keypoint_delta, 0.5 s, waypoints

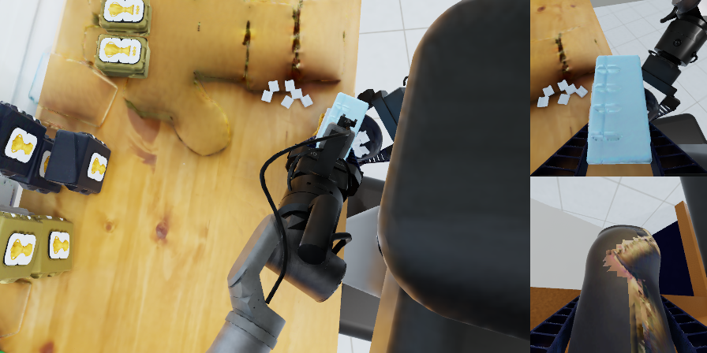R 190 965 230, -67 67 -32, 44 0 -90, 91. L 122 796 187, 32 62 72, 92 -1 -40, 57. Camera 873, 0 99 16, 100 0 0

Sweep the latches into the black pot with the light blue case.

R500500500518500463482500536 L455491505422500538493499489
